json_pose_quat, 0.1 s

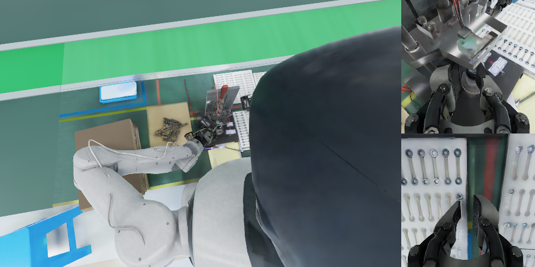R 434 -212 28, -1 42 -91, 100 2 0, 17. L 338 0 111, 60 -73 -34, -77 -63 -1, 17. Camera 107 119 871, 26 -4 -96, -17 -99 0
{"right": {"position": [0.434, -0.212, 0.028], "rotation": [0.153, -0.685, -0.696, -0.150], "gripper": 0.017}, "left": {"position": [0.338, 0.000, 0.111], "rotation": [0.244, 0.739, -0.351, 0.521], "gripper": 0.017}}

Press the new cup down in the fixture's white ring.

{"right": {"position": [0.435, -0.201, 0.027], "rotation": [0.153, -0.686, -0.696, -0.150]}, "left": {"position": [0.339, -0.001, 0.109], "rotation": [0.244, 0.739, -0.352, 0.520], "gripper": 0.016}}
